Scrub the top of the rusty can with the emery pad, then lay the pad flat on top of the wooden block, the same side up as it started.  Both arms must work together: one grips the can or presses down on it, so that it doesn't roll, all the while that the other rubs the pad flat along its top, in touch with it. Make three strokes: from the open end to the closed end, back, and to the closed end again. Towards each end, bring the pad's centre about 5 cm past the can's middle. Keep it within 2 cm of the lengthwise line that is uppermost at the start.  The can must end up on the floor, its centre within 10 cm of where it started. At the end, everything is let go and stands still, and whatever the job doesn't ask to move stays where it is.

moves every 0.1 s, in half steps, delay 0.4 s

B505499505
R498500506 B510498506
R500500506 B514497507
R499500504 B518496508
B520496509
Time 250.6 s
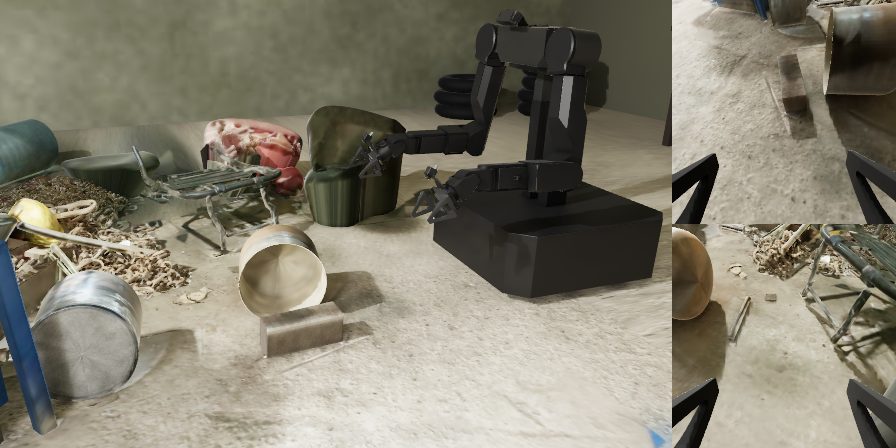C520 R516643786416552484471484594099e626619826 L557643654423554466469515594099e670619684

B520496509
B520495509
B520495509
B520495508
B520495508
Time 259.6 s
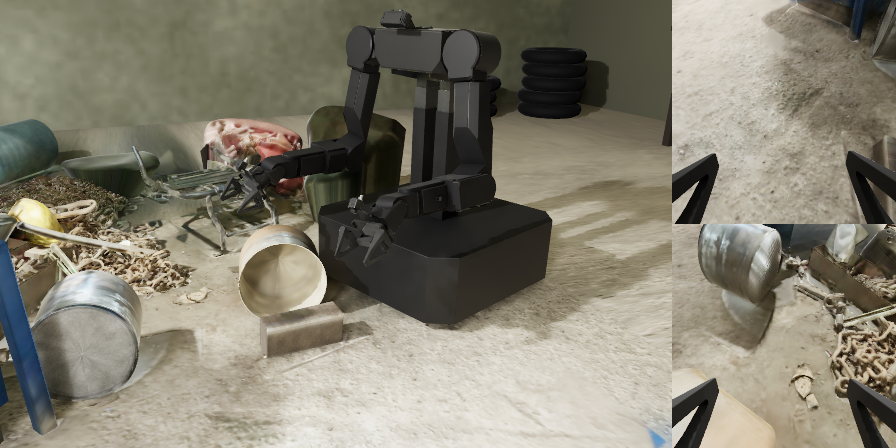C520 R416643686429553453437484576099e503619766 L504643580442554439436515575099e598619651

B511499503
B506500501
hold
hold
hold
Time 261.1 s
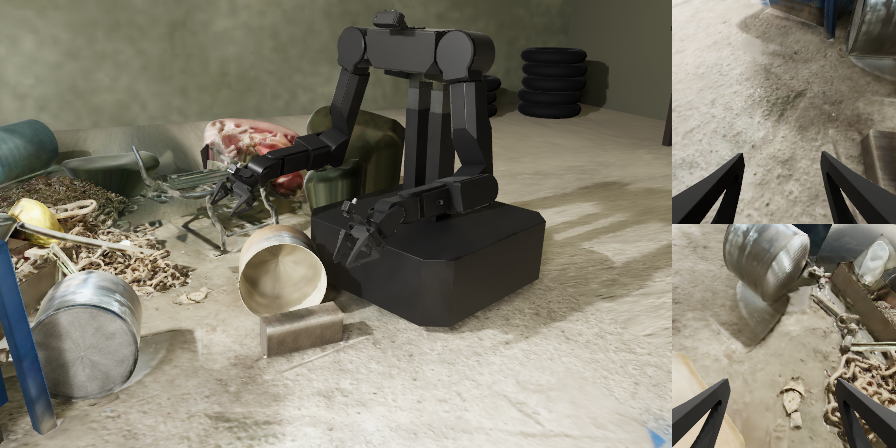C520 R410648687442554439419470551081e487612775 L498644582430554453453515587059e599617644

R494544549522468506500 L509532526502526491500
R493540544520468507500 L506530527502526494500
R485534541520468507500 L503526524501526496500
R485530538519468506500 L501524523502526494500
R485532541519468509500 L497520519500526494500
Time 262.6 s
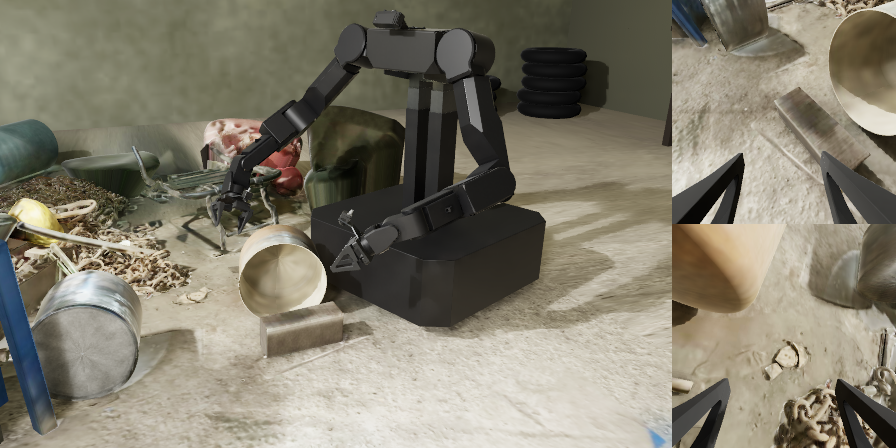C520 R410673714489577437424453456081e458588785 L495658607420559512523511597059e602608625

R486532543519470509500 L504524514498526493500
R490534539517470507500 L501520514500526494500
R494538537519470506500 L502522515501524493500
R498538530516468506500 L501522517500524494500
R496536529516468506500 L500524521500526494500
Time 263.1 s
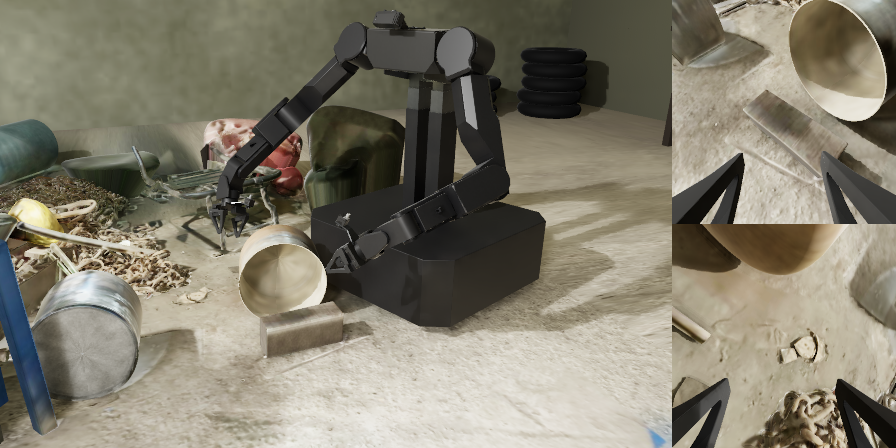C520 R408682724501585447444457429081e452585778 L494663615427561531546510588059e596605619

R492536536519470506500 L497522524500526494500
R492536536519470506500 L492520525501526496500
R492536536517470507500 L488520535504528496500
R492526539519472509500 L487510536502528494500
R492522530514488505500 L491514519500516497500
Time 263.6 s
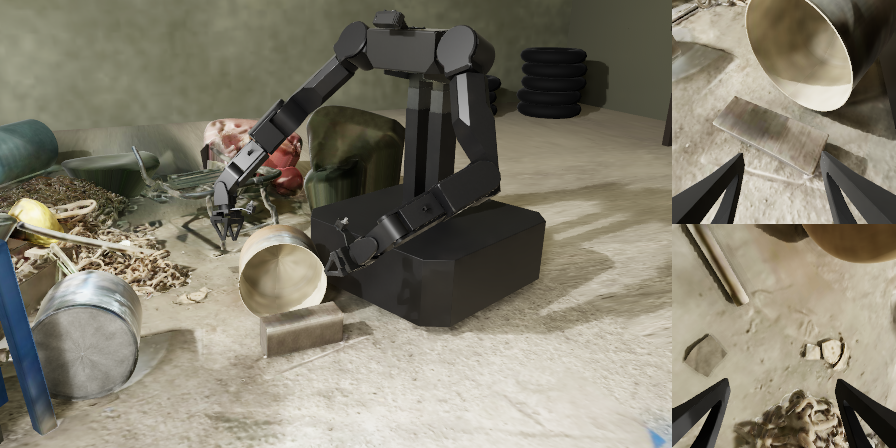C520 R407691734510592463475466409081e449586767 L495668621439563548567508574059e586600612

R490514529512482505500e498514466 L493508517499516499500
R488518516507486504500e498518469 L498520514500512497500
R490520520512486505500 L491512519501516499500
R499522504506486502500 L490512515503512500500
R499520499504492501500 L489518506
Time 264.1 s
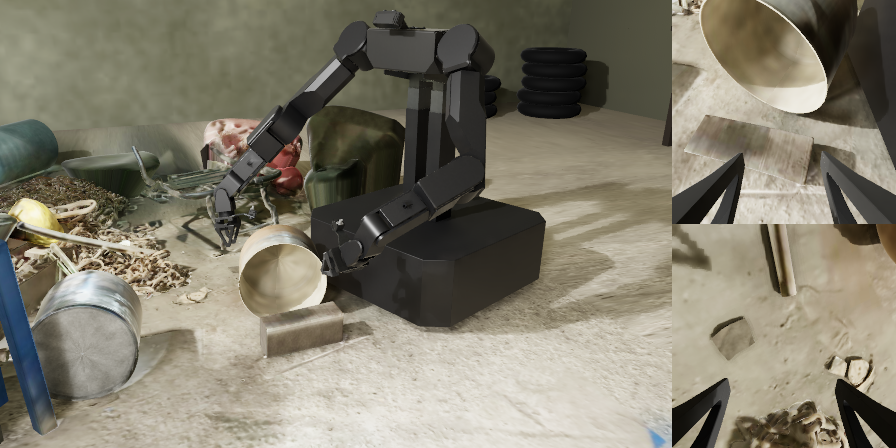C520 R406697741512596476497476403081e448589756 L493669627450563560580506560059e577597609

R496518504506484502500 L491512516501512499500
R496518504504484504500 L495518514500510497500
R492514512506478505500 L486508519500516500500
R492514509504484504500 L488510516500512500500
R489514512507498504500e498514490 L489512506499506499500
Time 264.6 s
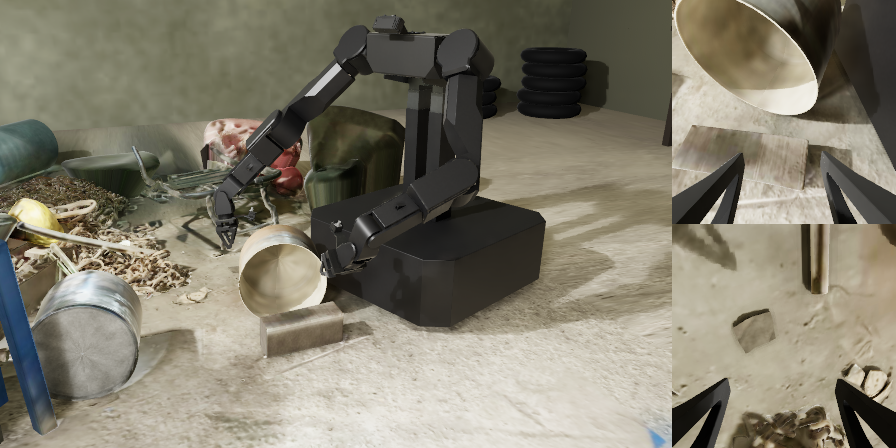C520 R406700746512598484508483402081e448592753 L493672630457563565585504552059e573598608

R492516509507486504500e496514504 L492494515500512500500
R496516502504484501500 L492498515500512500500
R494516498 L485502508499506504500
R493516496 L489512504
R493514493 L493514505
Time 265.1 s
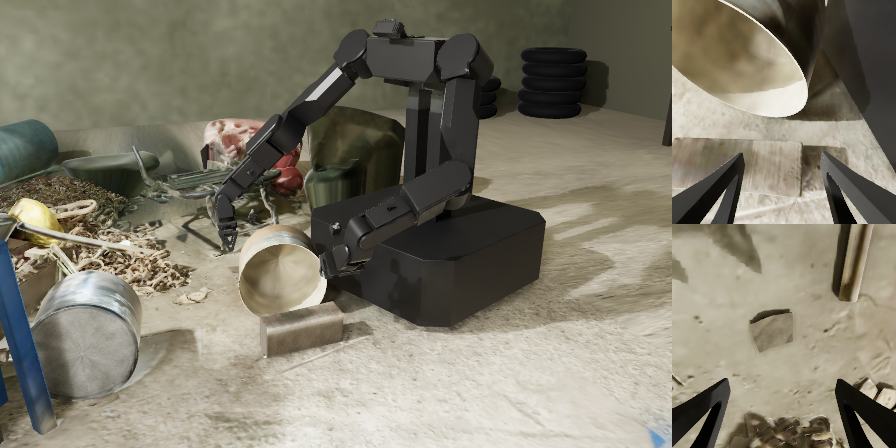C520 R405704749510599491520490403081e448595751 L493674633465564568590502544059e569600607

R491512508504486504500 L493514517501512501500
R491512508504486504500e498514493 L493508517501512501500
R492514506503496503500 L489504509499508499500
R493516499 L490498502
R496518499 L490500499
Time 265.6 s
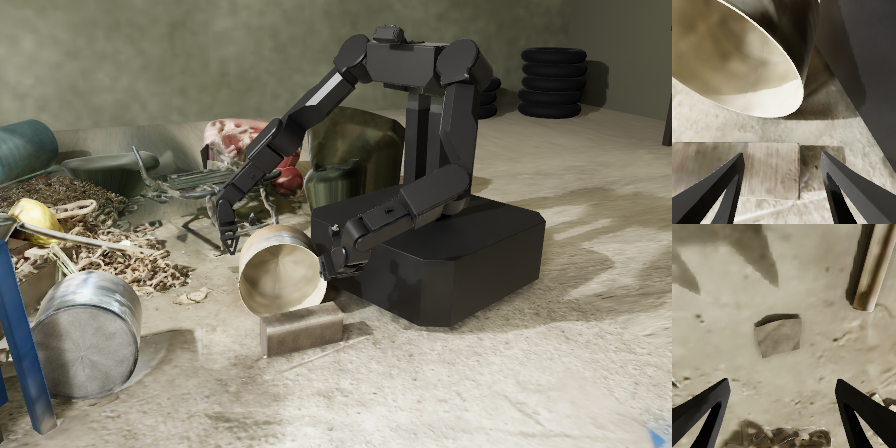C520 R405707750510599494527491404081e448599751 L493675635468563570591502540059e568602606

R496516499501500501500 L490496502
R495514506504492504500 L487504515500512503500
R495514506503492503500 L491504516500512503500
R499516501 L496506507499506499500
R498520496 L500506506
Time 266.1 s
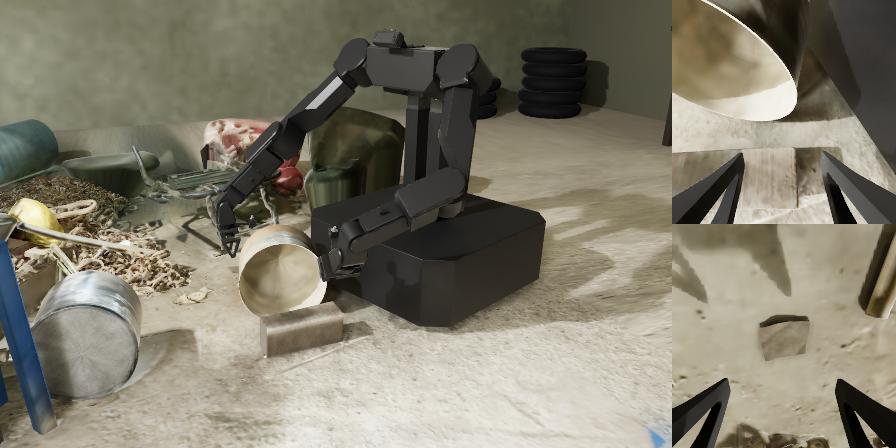C520 R405710751510599496531493405081e448601751 L493677636472564572593501536059e565604606

R497520497 L499506501
R496522504504494501500 L495514517500512500500
R497522503504494501500 L498514514500512500500
R497522500 L498512506497508497500
R499524499 L498506509
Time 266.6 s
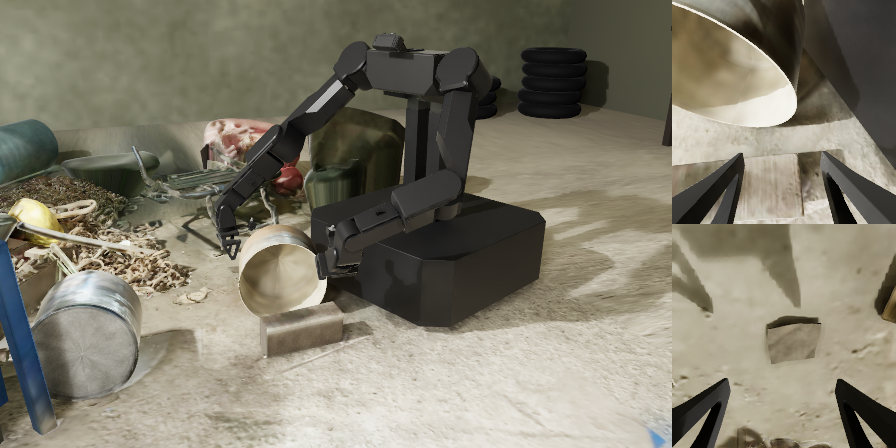C520 R404713753508600498534495406081e448604751 L492677638474563573595502532059e563605606

R500518497500498503500 L495520533500512500500
R503512497 L489534552501520501500
R507508498e493490544 L493532547500518497500e450498514
R515504495497496500500e492486554 L494528537501510496500
R523510501 L498530520497506497500
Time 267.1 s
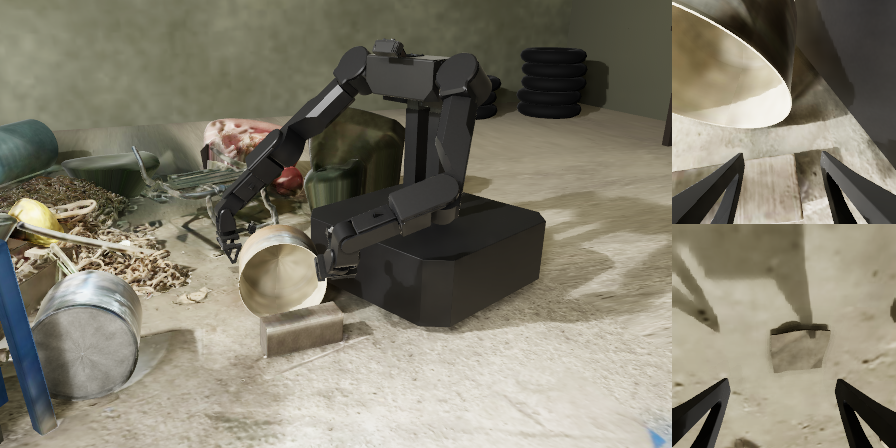C520 R404716753508600500536497407081e448607751 L492678640479563575596501526059e561607605

R533512499500492497500 L503538521497504495500
R527512494 L501530533498504496500
R523510499499496499500 L503524527
R520508507501498501500 L510524519501502496500
R522508511 L511526518
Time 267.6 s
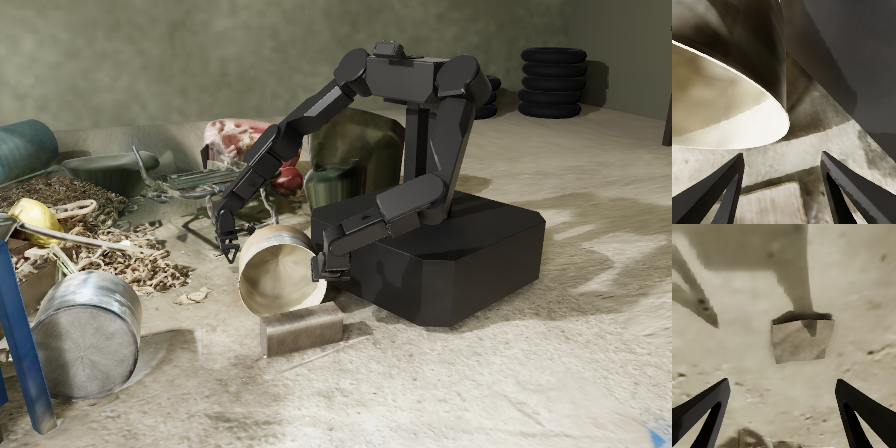C520 R402716753503600500535499406081e445605759 L490684648486562577599502516059e554608608

R525508508500498500500 L508528521
R523510504 L507524522
R526510504500498500500 L510526522
R523508504 L511526521
R523508504 L511524518
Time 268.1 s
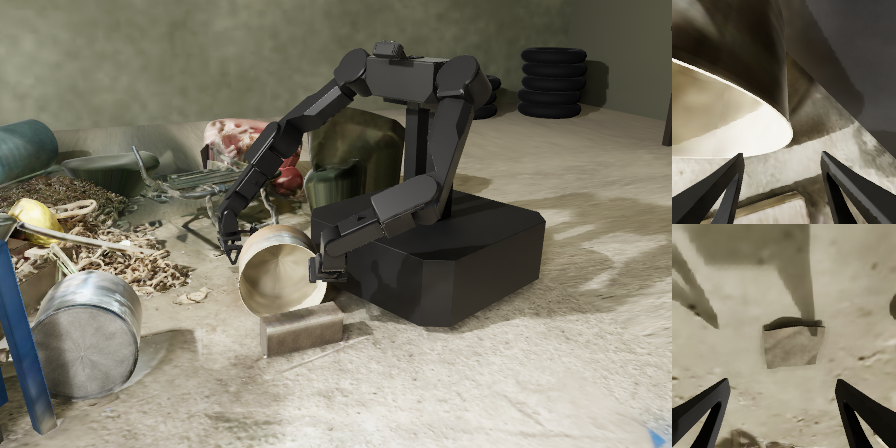C520 R404716752501600500536499407081e445603763 L488686652488562577599502514059e551609611

R516508506 L511518512
R513508506 L512516508
R512506508 L512516508
R512506508 L512516508
R512508508 L512516508
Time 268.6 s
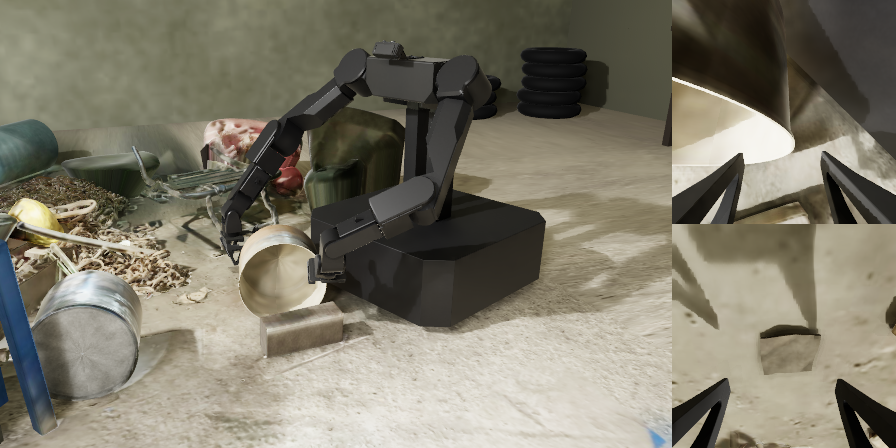C520 R406717751499600499537500407081e445603766 L488688655488562578599502514059e550611613

R507506507 L509512508
R504504504 L504506504
hold
hold
hold
R503512497 L499514513500500500481
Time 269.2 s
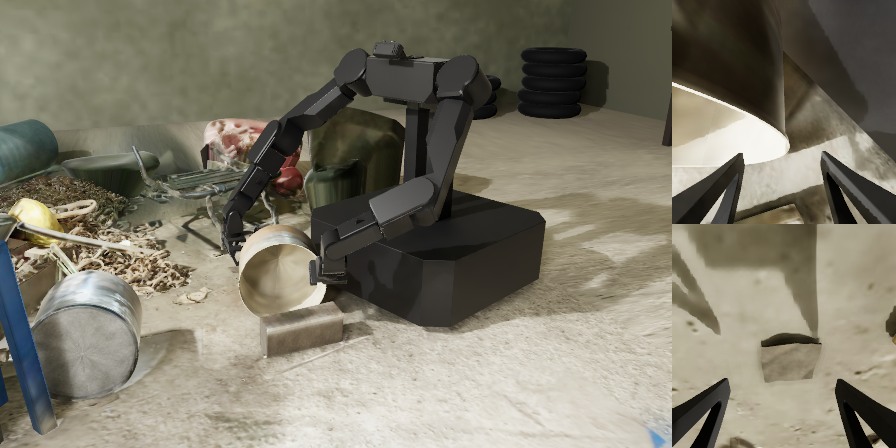C520 R408717752500600500537500407081e446603766 L489690656489562577599501514059e550611613

R502522494 L497526524500500500481
R503522497 L500524524500500497489
R505524491 L503520521
R505520491501500501500 L498518511
R502520494 L499520513
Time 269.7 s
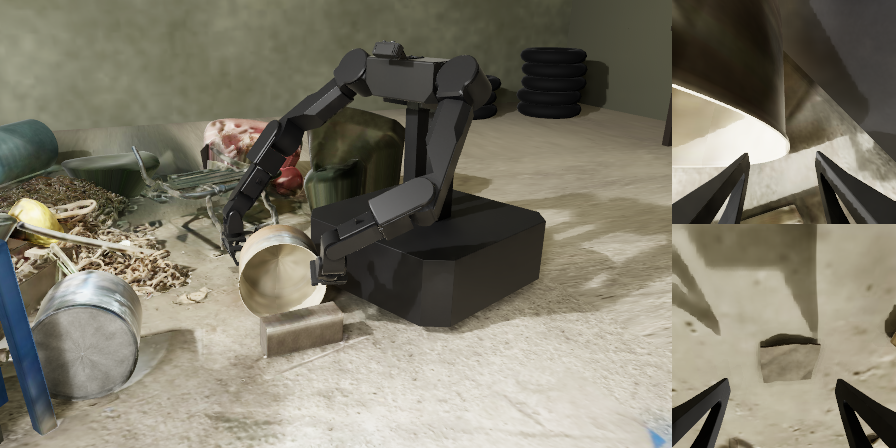C520 R408718752500600499537499407081e446603766 L489691657489562577599501514045e549612614

R507516493 L501514514
R504514496 L502512510
R503514497 L499512507
R503516497 L501514508
R503514497 L501512511
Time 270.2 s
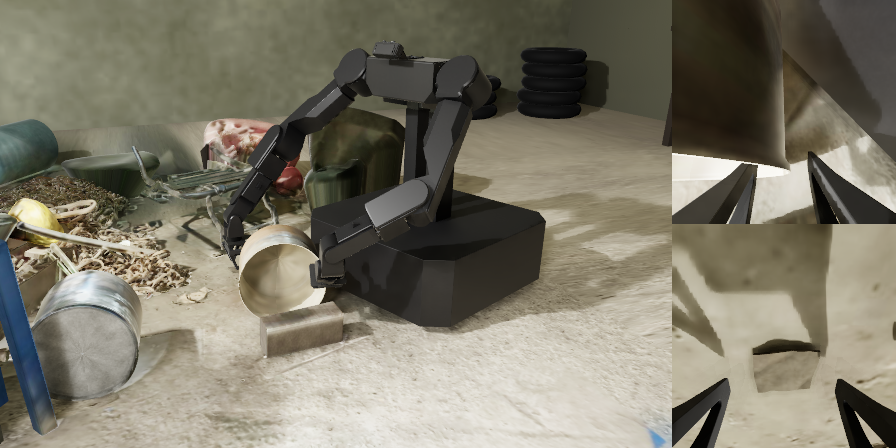C520 R408721751499600499537500407081e447606762 L489695662489563577599500514039e547614618

R503514497 L501510511
R501514499 L501510508
R501512499 L500508506
R503508497 L500506503
R500504497
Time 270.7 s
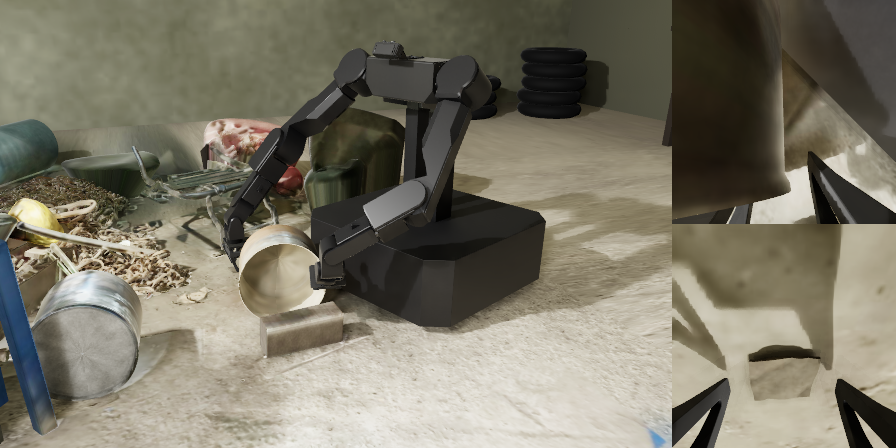C520 R408723751500600499537499407081e448609759 L488697664489563577599500514039e546615620

R501504496
R501504496
R501504496
R501504496
R501504496
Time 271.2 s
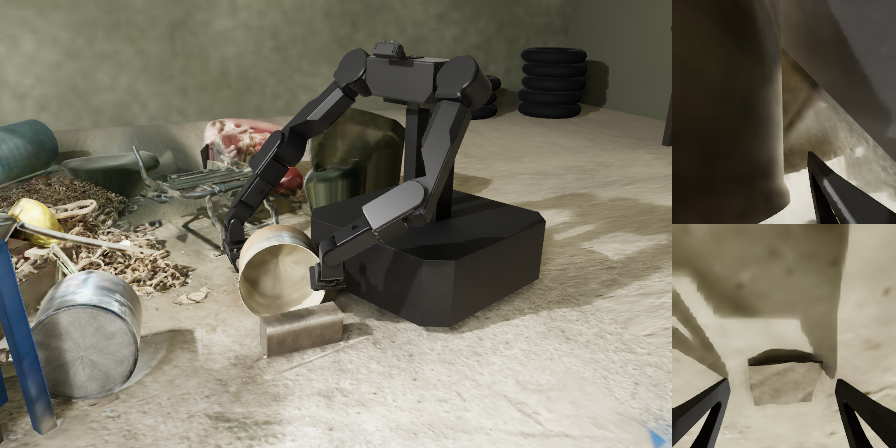C520 R408724751499600500537500407081e449610757 L488698665489563577599500514039e545616621

R501504496
hold
hold
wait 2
R499500499500502500460 L501502499500500500461
R499500499500502500460 L500500500500500500461
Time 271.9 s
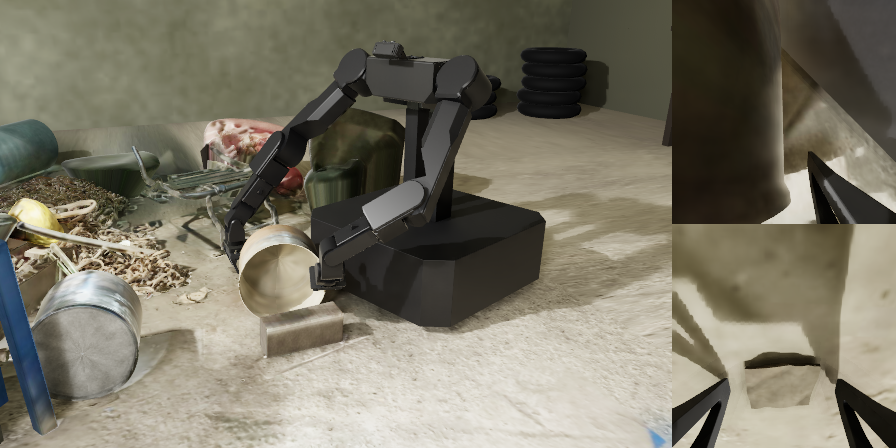C520 R409724751500600500537500407081e449610756 L488698665489563577599500514039e545616621

R500502497500500500460 L501502499500500500475
R500502497500500500460 L500500500500500500495
R501502499500500500460 L501502499500500500495
R501502499500500500460 L500500500500500500495
hold
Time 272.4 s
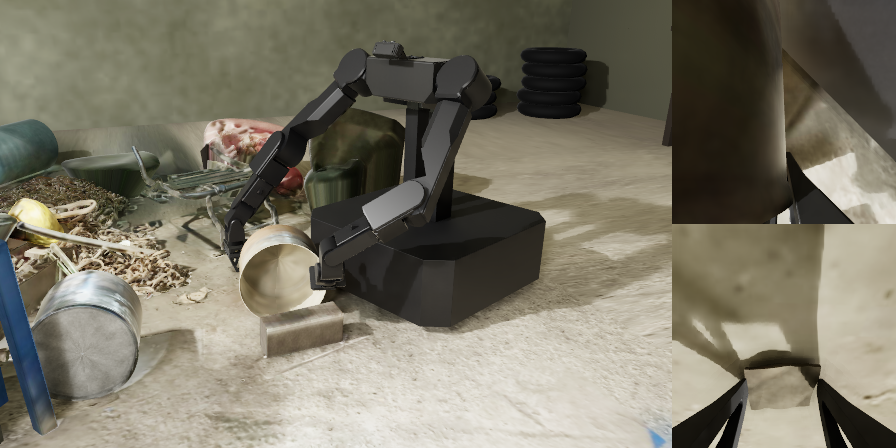C520 R408724751499600501536501407052e449610756 L488698665489563577599500514005e545616621

hold
hold
hold
hold
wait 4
R501476499500502500490
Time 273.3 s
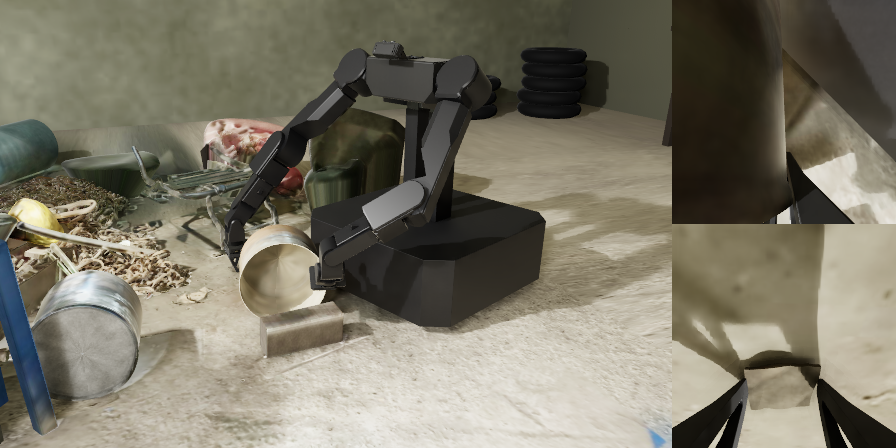C520 R409724751499600501536501407052e449608758 L488698665489563577599500514006e545616621

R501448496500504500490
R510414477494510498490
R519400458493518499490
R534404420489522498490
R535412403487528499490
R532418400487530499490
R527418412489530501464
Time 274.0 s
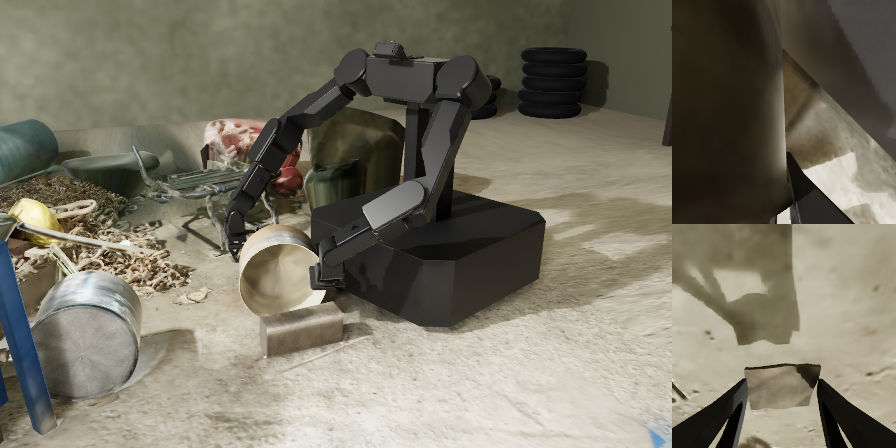C520 R409714754499600507527507404052e445600769 L488698665489563577599500514006e545616621

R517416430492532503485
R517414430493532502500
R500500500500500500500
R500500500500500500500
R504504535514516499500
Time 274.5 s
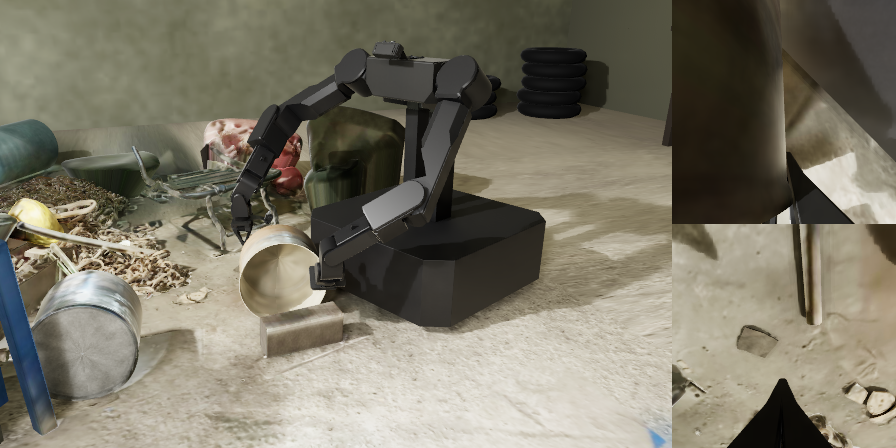C520 R419695739501600504498504400000e443591779 L488698665489563577599500514006e545616621

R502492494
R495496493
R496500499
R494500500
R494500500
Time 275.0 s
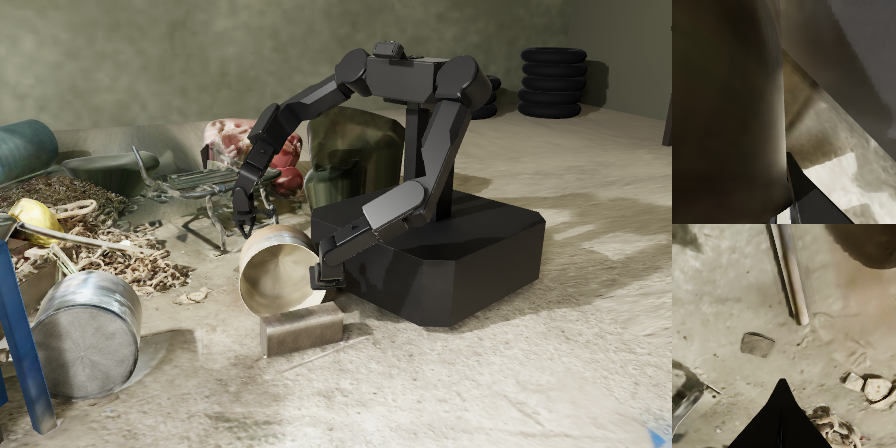C520 R421690736502600506488506401000e443590780 L488698665489563577599500514006e545616621

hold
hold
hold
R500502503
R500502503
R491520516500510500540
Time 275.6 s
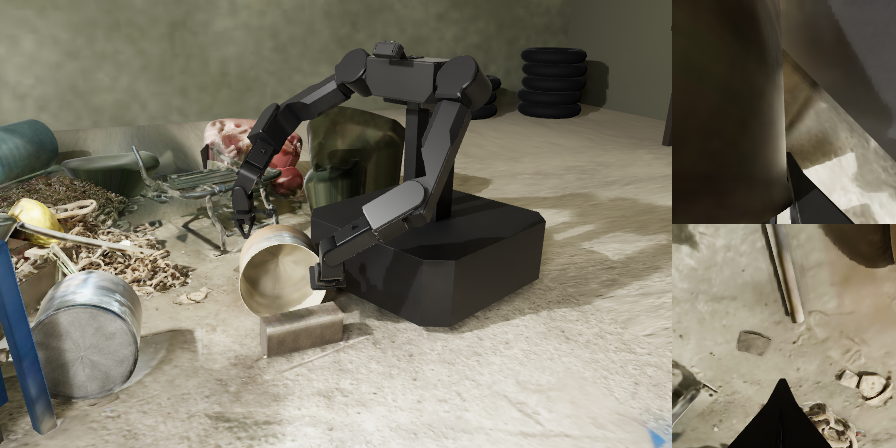C520 R421689735502600505488505401000e443590780 L488698665489563577599500514006e545616621

R483538528497520500540
R479558545500530500540
R480566547500532500540
R484560534497528500540
R484562534499526499526
R485564529499524499509
R490562526500520500500
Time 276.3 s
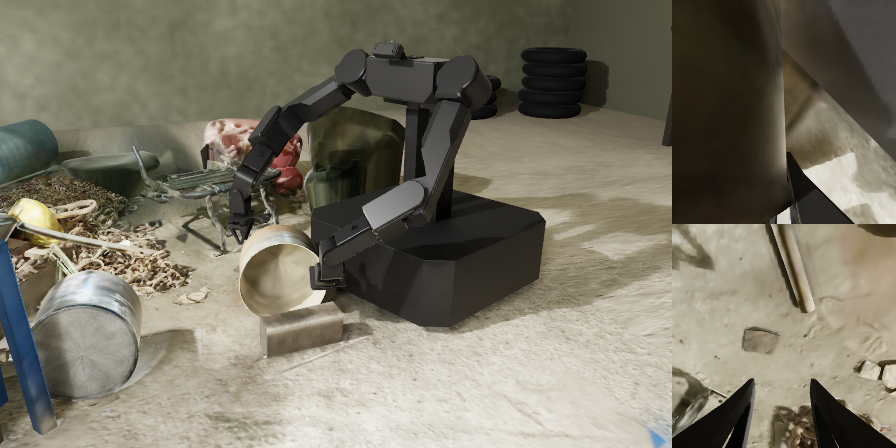C520 R417695740500600502475502403048e445593781 L488698665489563577599500514006e545616621

R497552521501516499500
R500536516500512497500
R498530509499510499500
R498528506499508499500
R502528504500508497500
